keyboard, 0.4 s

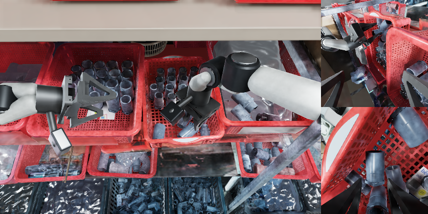R 91 538 334, -6 98 -18, -64 10 76, 39. L -124 409 300, 86 45 24, -48 87 10, 89. Camera 600, 0 81 58, 100 -1 0

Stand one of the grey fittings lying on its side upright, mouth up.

R> a3 f8 s3
